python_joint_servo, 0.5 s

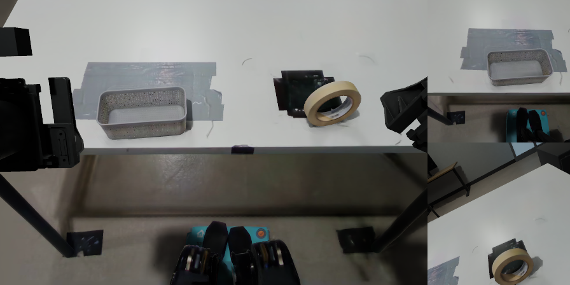R joints 0 70 75 -19 0 27, 396 -232 233, 97 0 -23, -10 -89 -44, 60. L joints 0 84 109 -67 1 -1, 343 246 225, 75 -3 -66, -1 -100 3, 74. Camera 73 21 611, 58 2 -81, 0 -100 -2
right.servo_j([-0.001, 1.217, 1.309, -0.324, 0.000, 0.465])
right.gripper.move(0.060)
left.servo_j([-0.007, 1.466, 1.910, -1.161, 0.020, -0.014])
left.gripper.move(0.074)

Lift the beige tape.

right.servo_j([0.154, 1.293, 0.738, 0.792, 0.402, 1.123])
right.gripper.move(0.054)
